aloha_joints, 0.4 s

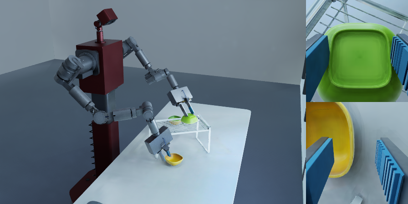R joints 138 -91 61 54 30 -78 -125, 503 -235 65, 25 28 -93, -48 -80 -37, 35. L joints -128 -94 155 -82 -7 68 -41, 561 43 228, 59 -33 -74, -49 -87 0, 48. Camera 949 -1678 939, -32 88 -34, 94 34 0
[-2.242, -1.648, 2.702, -1.432, -0.117, 1.193, -0.708, 0.65, 2.401, -1.594, 1.059, 0.942, 0.520, -1.353, -2.173, 0.47]

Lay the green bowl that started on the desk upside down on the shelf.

[-2.171, -1.691, 2.618, -1.422, -0.065, 1.197, -0.616, 0.05, 2.425, -1.621, 1.045, 0.820, 0.537, -1.272, -2.230, 0.48]
